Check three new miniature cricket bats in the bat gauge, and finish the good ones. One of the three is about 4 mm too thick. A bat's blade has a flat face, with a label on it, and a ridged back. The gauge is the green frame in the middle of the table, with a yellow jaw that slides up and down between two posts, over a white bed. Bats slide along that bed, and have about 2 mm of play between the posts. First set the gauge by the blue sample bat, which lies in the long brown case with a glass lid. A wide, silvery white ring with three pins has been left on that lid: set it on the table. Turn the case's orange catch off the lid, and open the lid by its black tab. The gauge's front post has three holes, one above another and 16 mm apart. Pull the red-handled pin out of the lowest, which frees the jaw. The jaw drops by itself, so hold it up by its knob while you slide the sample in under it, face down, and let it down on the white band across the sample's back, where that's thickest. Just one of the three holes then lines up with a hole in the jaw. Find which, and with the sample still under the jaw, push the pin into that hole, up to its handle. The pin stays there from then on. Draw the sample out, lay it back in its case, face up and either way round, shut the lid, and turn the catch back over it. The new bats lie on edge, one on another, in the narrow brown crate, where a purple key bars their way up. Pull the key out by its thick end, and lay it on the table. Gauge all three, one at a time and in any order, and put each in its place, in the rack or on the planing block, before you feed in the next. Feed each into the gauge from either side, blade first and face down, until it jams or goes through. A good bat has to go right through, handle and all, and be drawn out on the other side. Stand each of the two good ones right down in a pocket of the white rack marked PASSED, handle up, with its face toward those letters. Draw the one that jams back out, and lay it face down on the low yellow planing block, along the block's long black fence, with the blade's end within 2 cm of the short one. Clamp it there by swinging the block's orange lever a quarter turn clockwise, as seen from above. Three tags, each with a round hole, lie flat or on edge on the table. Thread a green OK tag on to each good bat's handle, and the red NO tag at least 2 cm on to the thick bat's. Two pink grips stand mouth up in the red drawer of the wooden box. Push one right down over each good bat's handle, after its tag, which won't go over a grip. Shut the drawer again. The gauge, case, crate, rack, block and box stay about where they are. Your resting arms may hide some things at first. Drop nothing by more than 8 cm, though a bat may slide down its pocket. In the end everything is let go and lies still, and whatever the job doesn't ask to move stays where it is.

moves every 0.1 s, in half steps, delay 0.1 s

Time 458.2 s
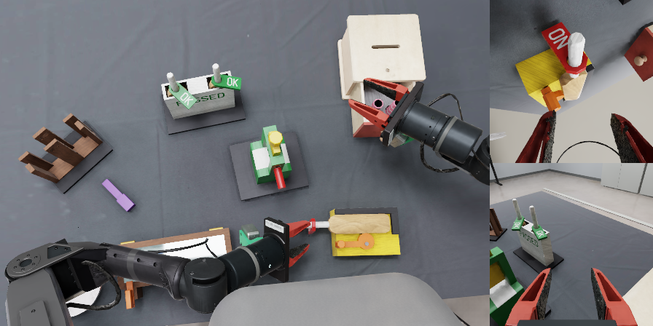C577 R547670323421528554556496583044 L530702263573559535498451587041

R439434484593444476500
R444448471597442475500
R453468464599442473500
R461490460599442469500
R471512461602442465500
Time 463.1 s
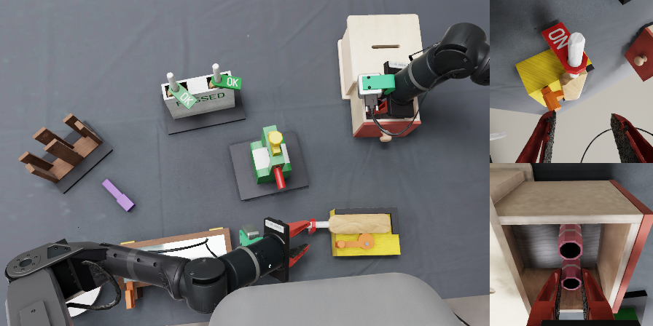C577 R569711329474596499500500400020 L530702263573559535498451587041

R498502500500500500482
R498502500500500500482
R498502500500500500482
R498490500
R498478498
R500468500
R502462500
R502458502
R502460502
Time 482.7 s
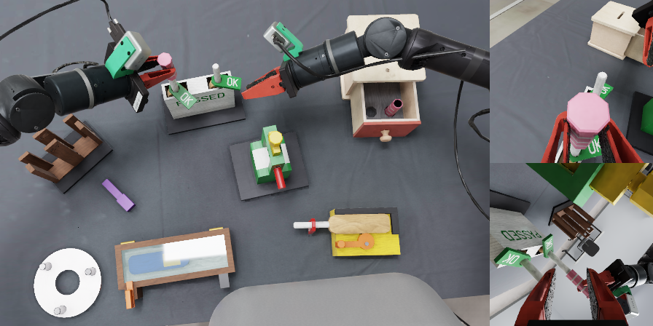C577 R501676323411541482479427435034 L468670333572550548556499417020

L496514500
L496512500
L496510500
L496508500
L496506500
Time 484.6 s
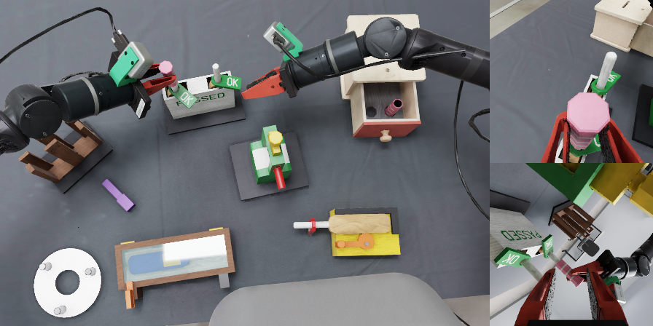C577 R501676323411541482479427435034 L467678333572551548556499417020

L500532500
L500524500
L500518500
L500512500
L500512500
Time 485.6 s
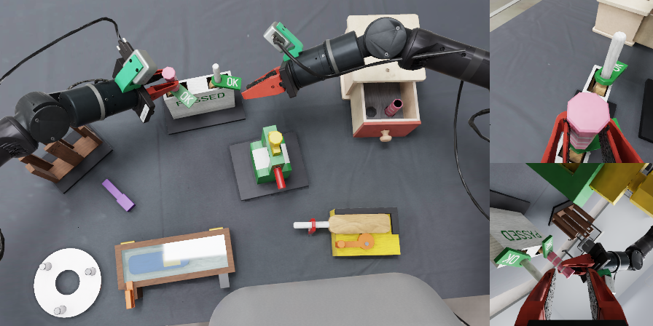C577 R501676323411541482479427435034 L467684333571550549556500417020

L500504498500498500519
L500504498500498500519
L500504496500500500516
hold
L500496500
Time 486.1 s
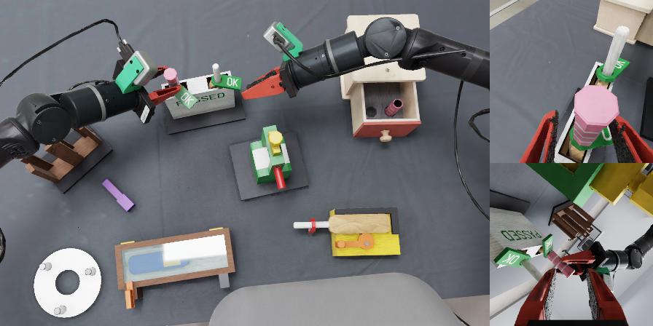C577 R501676323411541482479427435034 L467685333571551549557500418038

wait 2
L494490495
L485482491
L477480488
L471476489
L471476487
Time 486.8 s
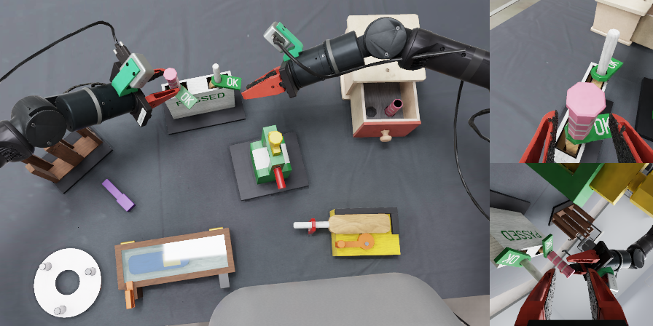C577 R501676323411541482479427435034 L466683331572550548557499418038

L475480490
L482476496
L492470499
L498464502
L496462504
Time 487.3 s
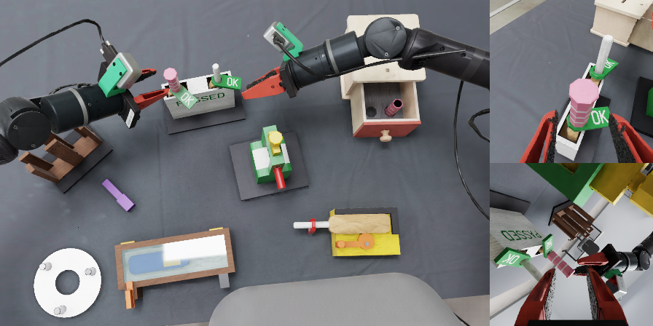C577 R501676323411541482479427435034 L463678329571550548557499418038

L496472504
L496484502
L496494500
L496498500
L496498500
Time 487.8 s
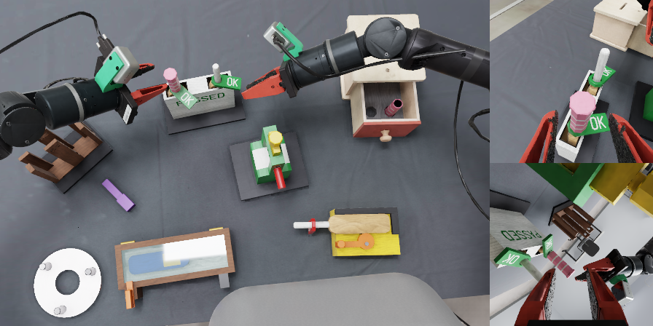C577 R501676323411541482479427435034 L463674329571550549557499418038

L496498500
L496498500
hold
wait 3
R514506501504498496500
R548524502517490488500
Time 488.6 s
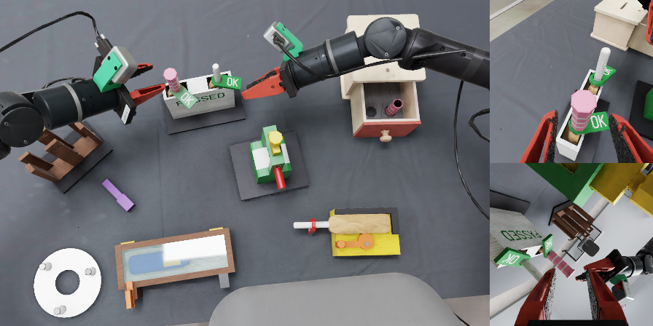C577 R501676323411542482479427435034 L462674329571550549557499418038

R596544507532482477500
R645558519541480466500
R678562529544478458500
R692558530542478454500
R684550527536482455500
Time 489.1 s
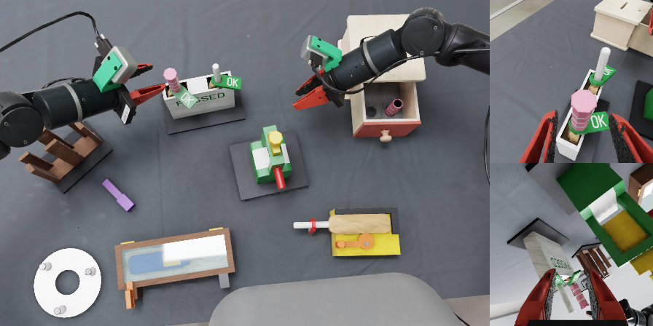C577 R529689325430569483479457412034 L462674329571550549557499418038

R657536521525486464500
R603520514514492477500
R547506508507498491500
R510500501
hold
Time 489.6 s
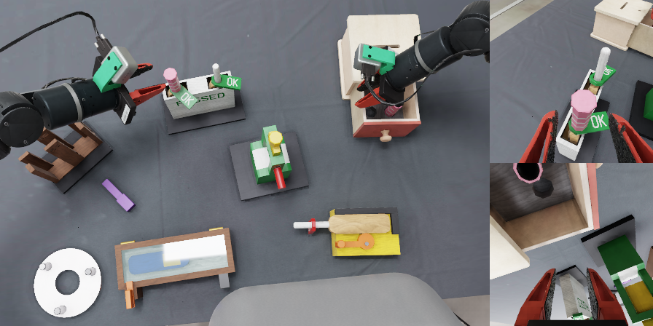C577 R556696328448585490480477405034 L462674329571550549557499418038

hold
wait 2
R532512503509492491500
R602538505525478470500
R658554507532468453500
R648544504526476460500
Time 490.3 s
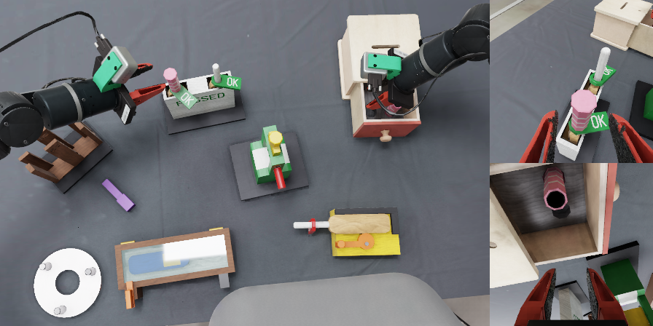C577 R567699330461592496491492401034 L462674329571550549557499418038

R575522497510492481500
R521510494
R498504496
R498504496
R500504496
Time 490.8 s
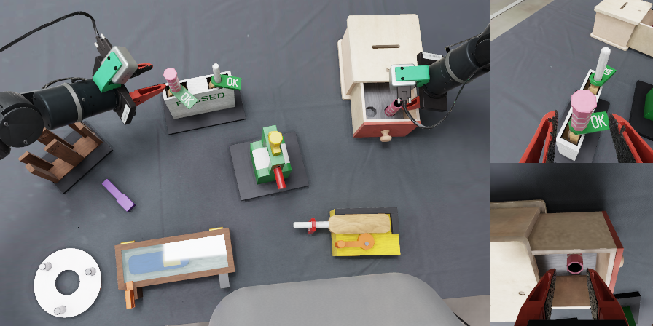C577 R582703330474597502497501400034 L462674329571550549557499418038

R498504496
R500504496
R500504496
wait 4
R494508497
R488514497500502502500
R486524499
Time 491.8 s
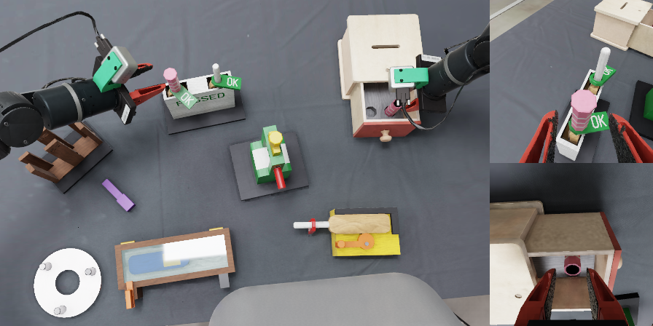C577 R581704329474597501497500400034 L462674329571550549557499418038

R488528501
R488530501
R492520503
R496512504
R495510506
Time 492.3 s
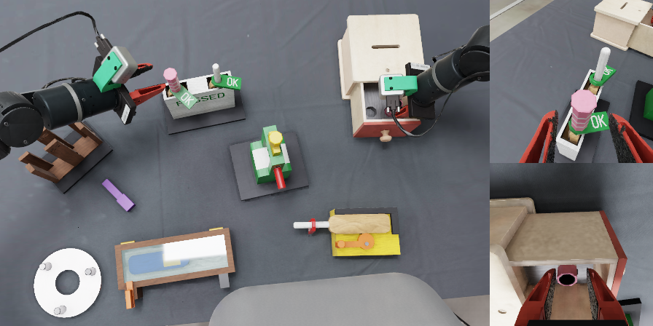C577 R579710328474597500498500400034 L462674329571550549557499418038

R496510504
R496508504
R498504504
R498502504
R498500502500502500466
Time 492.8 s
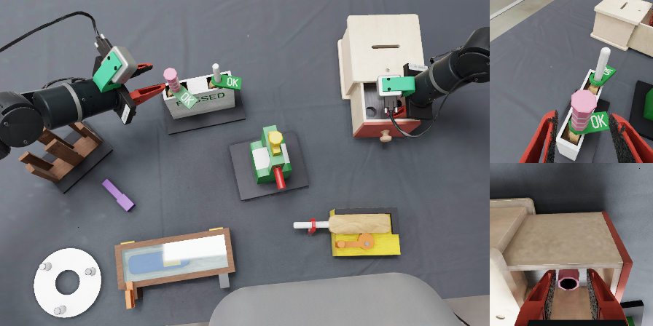C577 R578711329474597501497500400034 L462674329571550549557499418038

R500500502500502500466
R500500504502500500480
R500500502500500500481
R500500502500500500481
R500500502500500500481
R500488502
R500476500
R500468500
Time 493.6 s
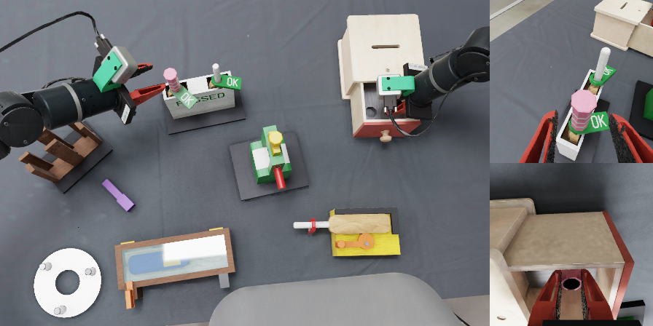C577 R578711329474597501497500400020 L462674329571550549557499418038

R502462502
R500462502
R502462502
R504462502
R504474500
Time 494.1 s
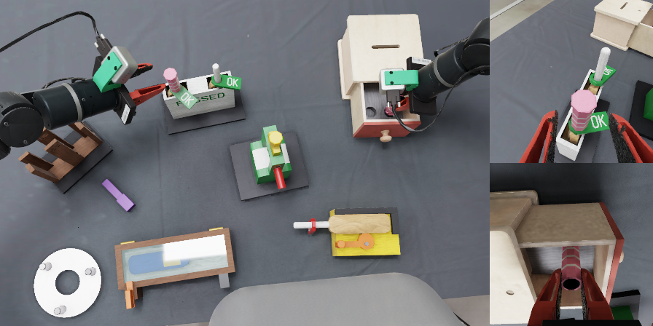C577 R578704329474597500497500400020 L462674329571550549557499418038

R504474500
R504470498
R504462502
R504462502
R504462502
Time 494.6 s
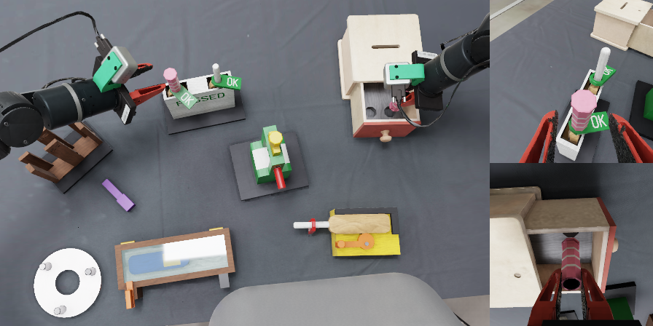C577 R578698329474597500497500400020 L462674329571550549557499418038

R504462500
R504462500
R504476500
R504488500
R504494498
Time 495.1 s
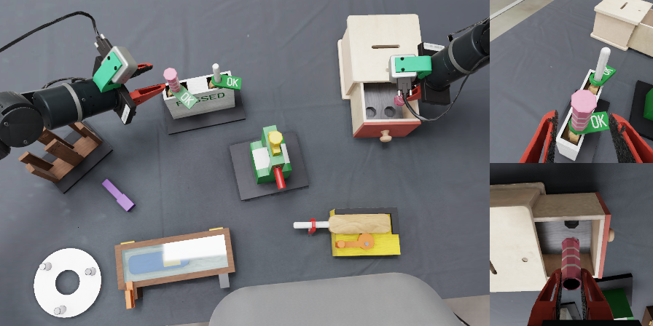C577 R578692329474597501497500400020 L462674329571550549557499418038

R504494498
R504494498
R502496500
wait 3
R488498499500500504490
R456492496497500514490
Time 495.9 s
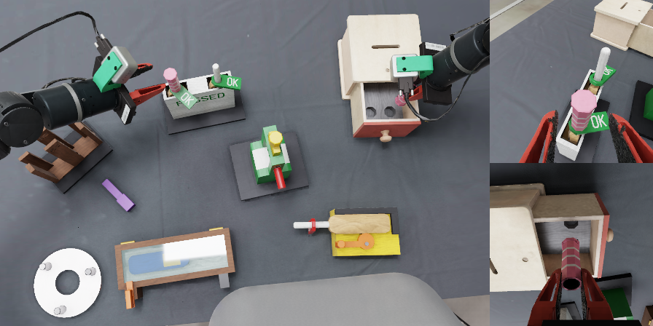C577 R578691329474596500497500400020 L462674329571550549557499418038

R412480492495498528490
R371466486492496541490
R337450481487498551490
R319434477483500557490
R314418475481502558490
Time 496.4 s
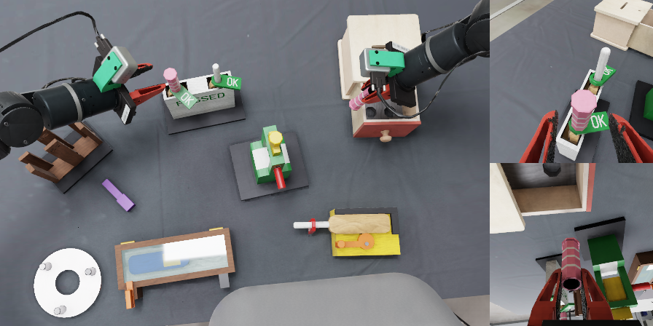C577 R551683325444583492498490401020 L462674329571550549557499418038

R317406477479506558490
R329398480475510556490
R345398486473512552490
R364404493472514546490
R388416498474516538490
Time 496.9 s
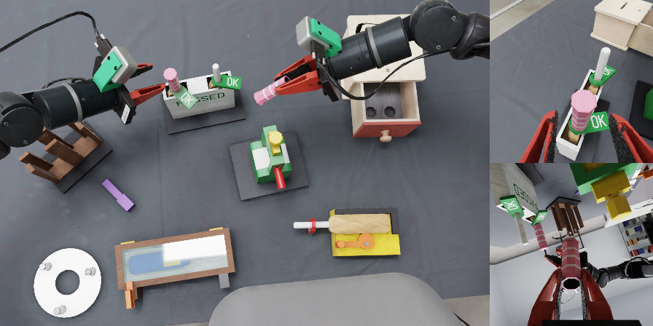C577 R510658320411543485499466406020 L462674329571550549557499418038

R411432502477514530490
R436450502482510522490
R458472502491506513490
R482490502
R494498503
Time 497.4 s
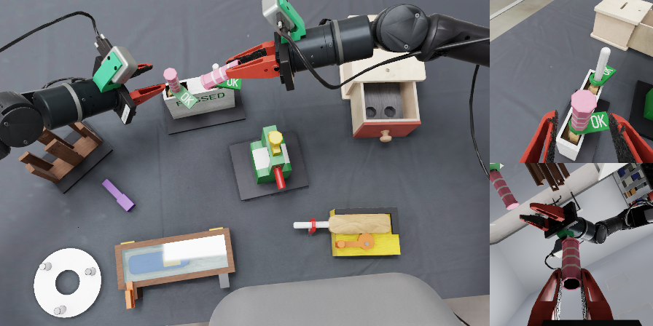C577 R494645320403522489499451413020 L462674329571550549557499418038

R498500504
R498500504
R498500504
R498500504
R498500504
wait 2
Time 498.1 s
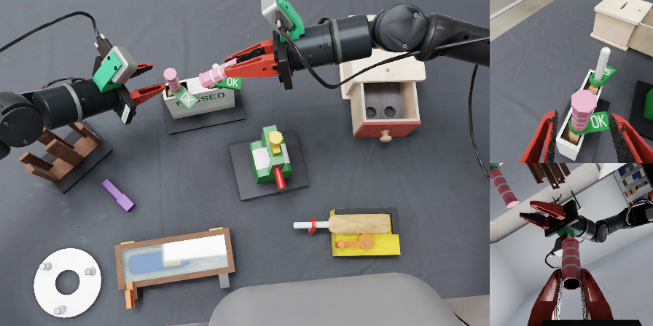C577 R493645320403522489499451413020 L462674329571550549557499418038

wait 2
L521456486508510497500
L567366446525530492500
L597296405539544490500
L577318409537536491500
L528404456520516496500
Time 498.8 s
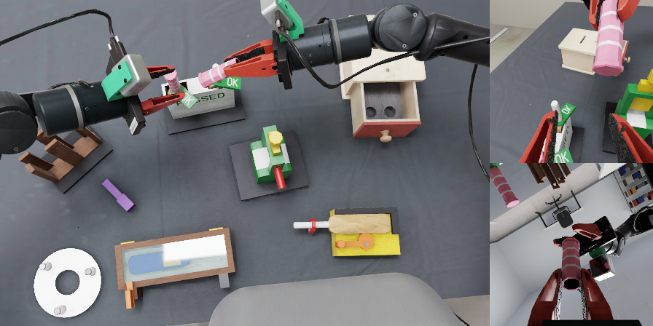C577 R493645320403522489499451413020 L476650316583539539538511408038

L499472492506502501500
L494496503
L498500502
hold
hold
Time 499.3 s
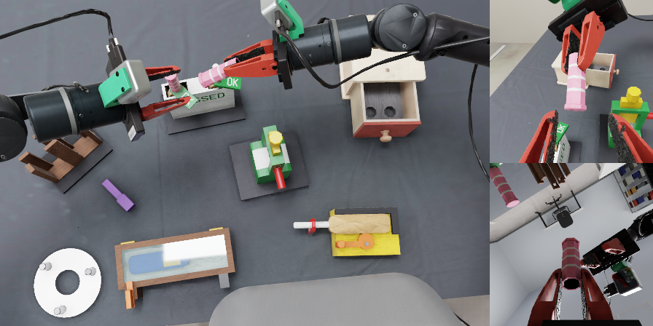C577 R493645320403522489499451413020 L478642312585537537534516407038

hold
L511508511504500498500
L538524524509504495500
L550534527509504493500
L543530510501506494500
L520518500
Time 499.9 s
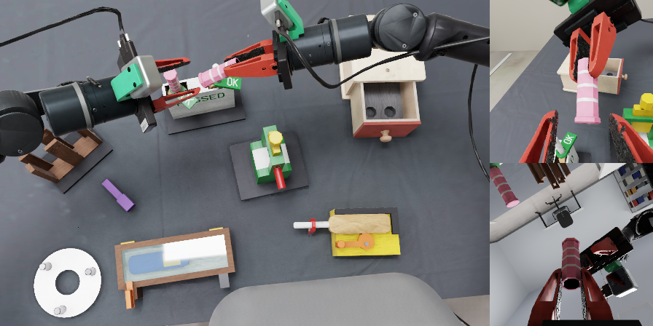C577 R493645320403522489499451413020 L483645316586532539534520408038

L506508501
L502506500
L502506498
L502506500
L502504500
hold
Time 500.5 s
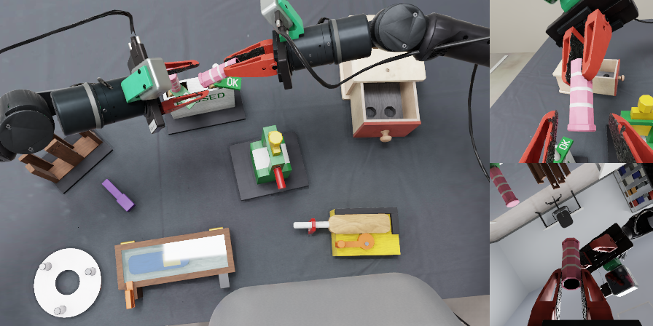C577 R493645320403522489499451413020 L484646316587532537533520408038

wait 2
L504498500500500502500
L510496501498500504500
L510494501
L514496499
L514498501
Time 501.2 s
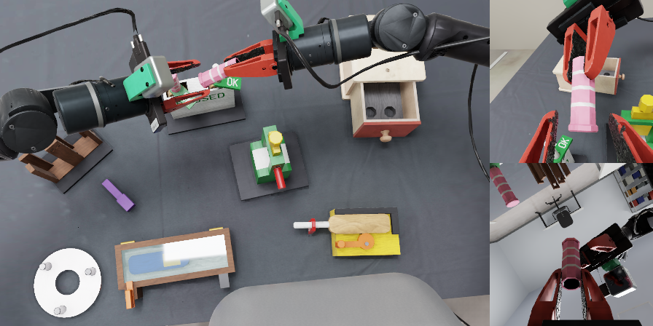C577 R493645320403522489499451413020 L485647317586533538533518408038

L514500503
L514502503
L512502505
L512500505
L510500503
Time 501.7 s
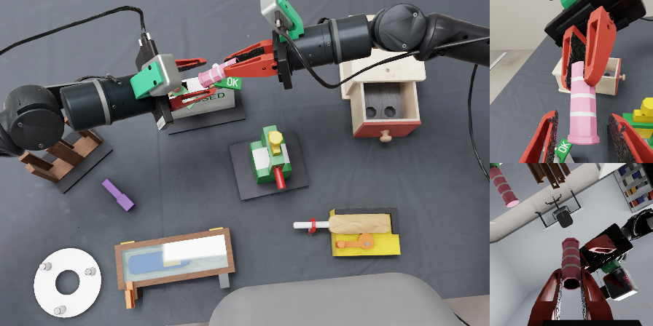C577 R493645320403522489499451413020 L487647318586534537533519407038

L510502503
L508502503
L508502501
L508502501
L508502501
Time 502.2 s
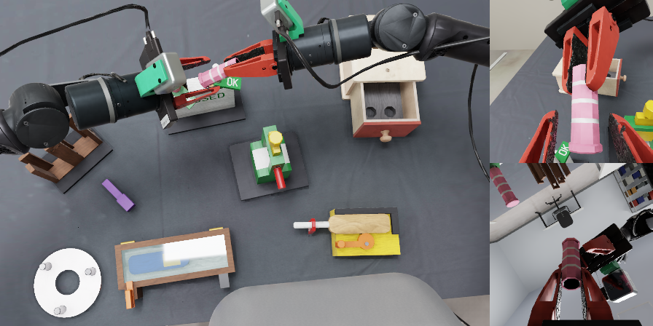C577 R493645320403522489499451413020 L488647318586534538533519407038

L508502501
L508502503
L506502503
L506502501
L508502501500498498500
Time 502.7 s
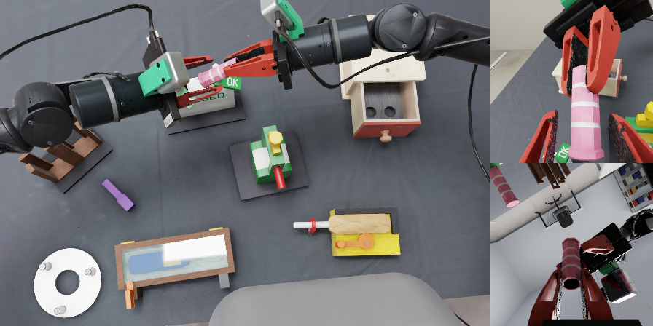C577 R493645320403522489499451413020 L489648319586534537533519407038

L508502501
L508502499
L510502497
L510500499
L506500499
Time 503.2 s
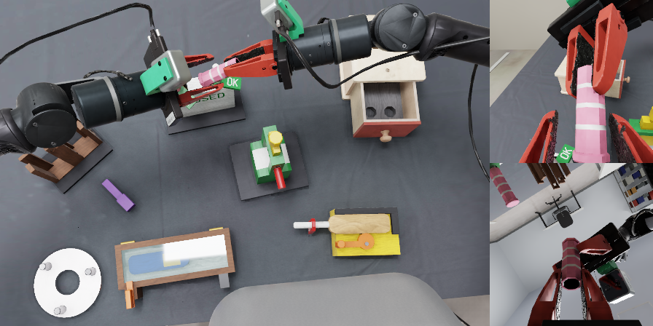C577 R493645320403522489499451413020 L490648320586533539534519408038

L506500499
L504500496500502500462
L504500496500502500462
L502500498500502500477
L502500498500500500481
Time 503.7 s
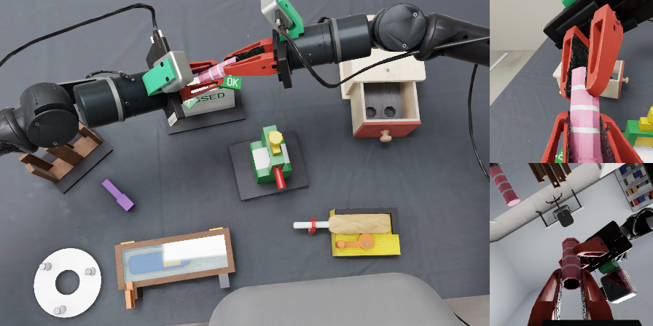C577 R493645321403522490498452413020 L491648320586533538534519408020

L502500498500500500481
L500500500500500500481
hold
hold
hold
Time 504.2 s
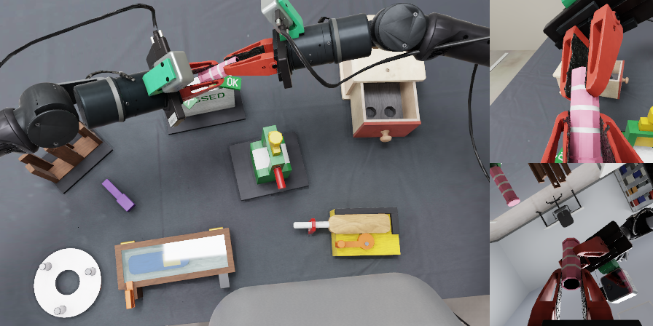C577 R493645321403522490498451413020 L491648320586533538534519408020

hold
R500502500500500500516
R500500500498500500516
R500500500500500500513
hold
hold
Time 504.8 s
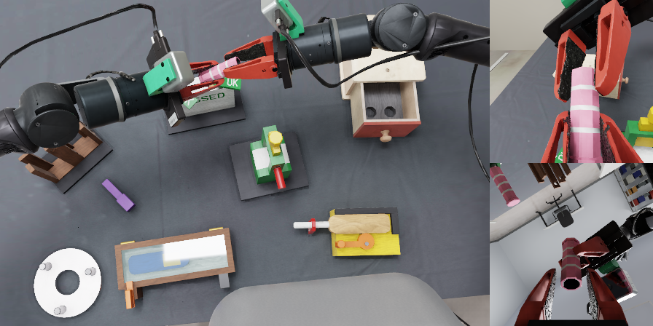C577 R493645321403522490498451413034 L491648320586533538534519408020

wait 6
R516496501
R548490504
R560488508
R545488512
R518494506
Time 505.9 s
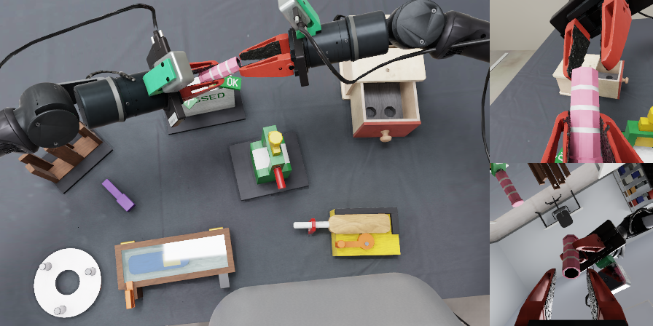C577 R500644322403522490498451413034 L491648320586533538534519408020

R502498498
R498498496
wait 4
R526500504
R574502509
R591502514
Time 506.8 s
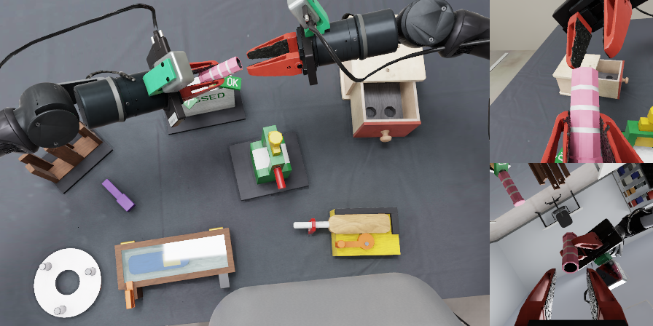C577 R503643321403522488500452413034 L491648320586533538534519408020

R565502518498506500500
R525502508
hold
hold
hold
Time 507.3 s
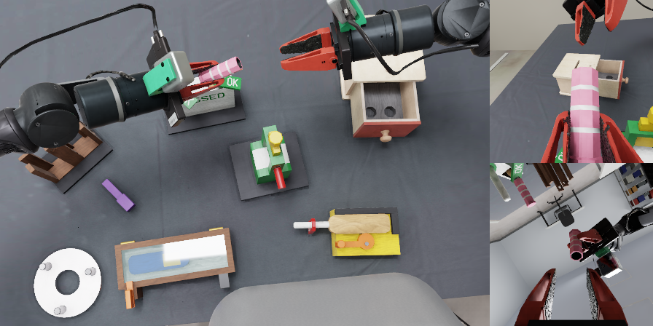C577 R514643323403522490498451413034 L491648320586533538534519408020

hold
L504504496505504507490
L515514489518516522490
L526526480537530540490
L534534477551542555490
L532538479562552568490
L525536490571558577490
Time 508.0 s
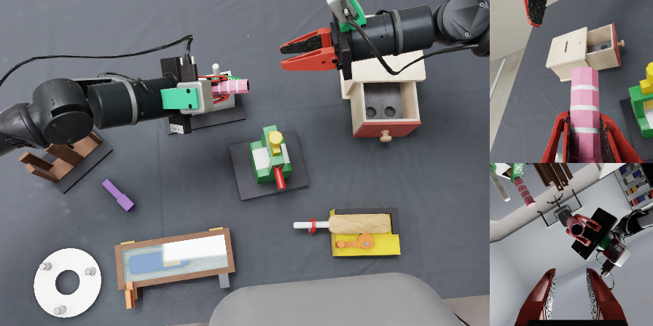C577 R514643323403522490498451413034 L493657316580551532502550414020

L516528505573558577490
L508516521571554577490
L503502530566548570490
L503488532557540561490
L501482528544530548490
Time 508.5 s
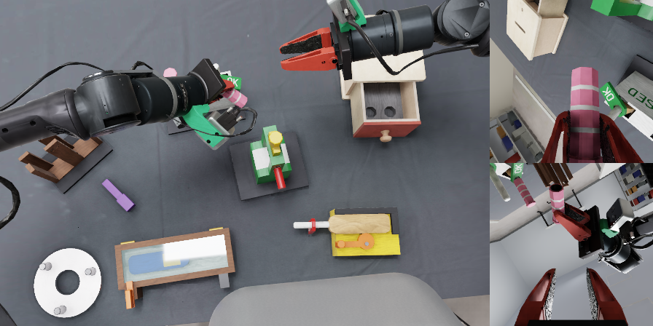C577 R514643323403521490498451413034 L492664321551576540430563468020

L506484519527518529490
L507488507511508511490
L506494501
L502494500
L502496500
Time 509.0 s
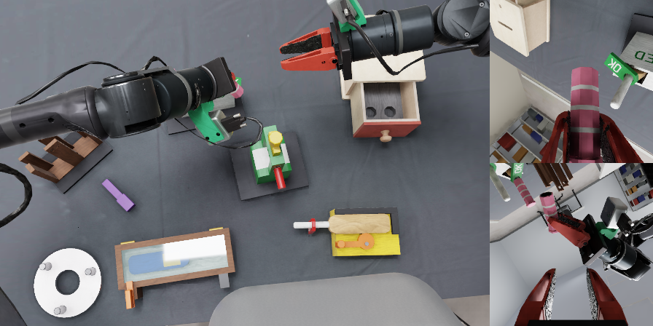C577 R514643323403521490498451413034 L492662324542578548417554485020

L502496500
L502496500
L502496500
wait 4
L497504508505504507490
L490514525518512524490
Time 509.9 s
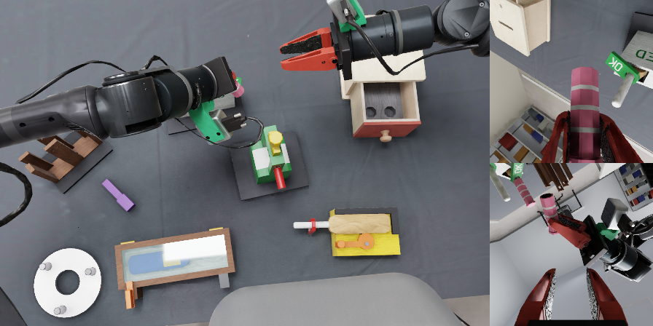C577 R514643323403521490498451413034 L492661324541578548416553487020

L482522547532520543490
L481526558537524556490
L485526559535522559490
L492520547527518551490
L499514528517512532490
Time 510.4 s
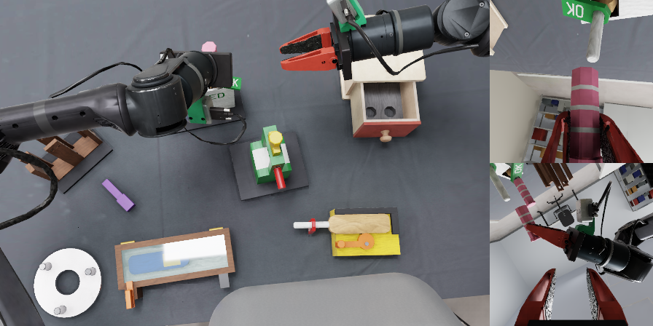C577 R514643323403521490498451413034 L486663337518574565402511514020

L503512510505504511490
L500510504
L498508502
L498506502
L498506502
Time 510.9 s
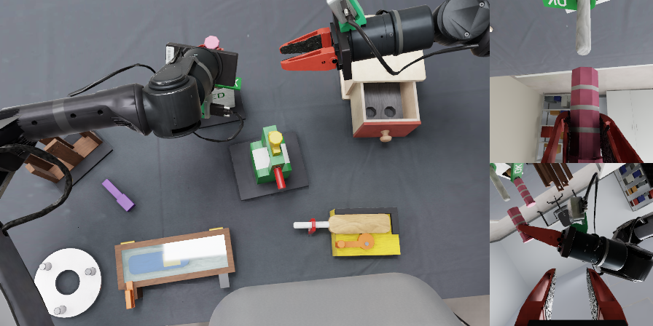C577 R514643323403521490498451413034 L486664339513572568402501518020

L498506500
L498506500
hold
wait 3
L500504500
L502508496
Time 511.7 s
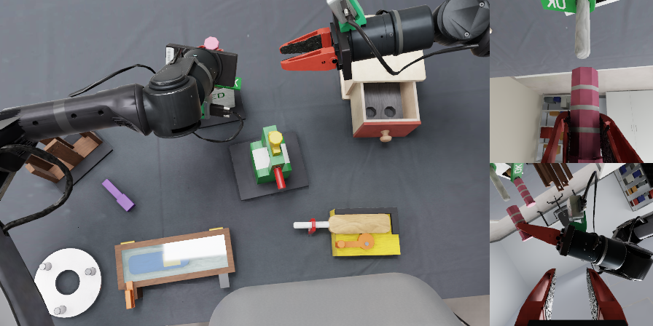C577 R514643323403521490498451413034 L486665339513572568402501518020

L502506496
L505506494502500500490
L505506494
L507510493
L505506494
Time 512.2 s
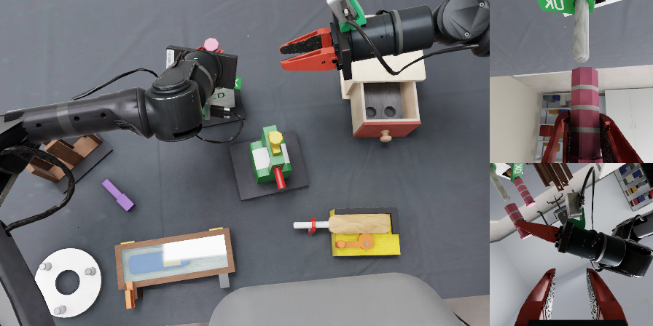C577 R514643323403521490498451413034 L486666339512571569401501517020

L504502496
L504502496
L504506496
L502508498
L502508498
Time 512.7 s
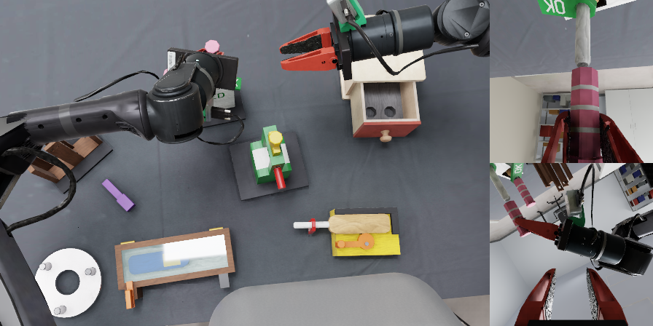C577 R514643323403521490498451413034 L486667339513571569401501517020

L502506498
L502506500
L500506500
L500506500
L500506500
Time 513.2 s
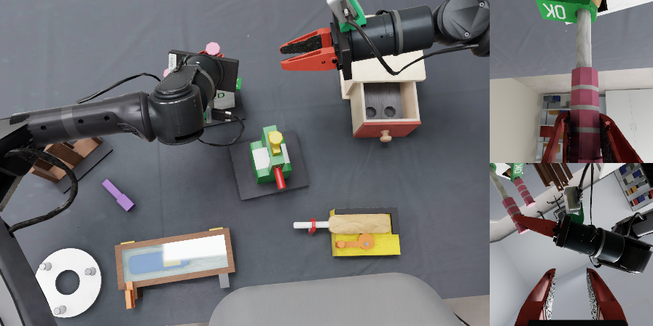C577 R514643323403521490498451413034 L487669339513571569402501517020

L500504500
L500504500
L500504500
L500506500
L500506502
